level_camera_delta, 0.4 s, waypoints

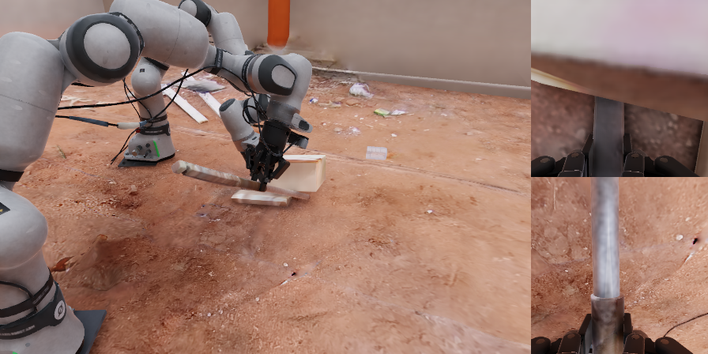R -22 464 783, -32 86 -40, 79 2 -61, 31. L 10 667 1133, 43 90 -6, -2 -5 -100, 28. Camera 676, 0 49 87, 100 0 0

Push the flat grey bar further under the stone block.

R501496505501500499470 L504502507500499500472
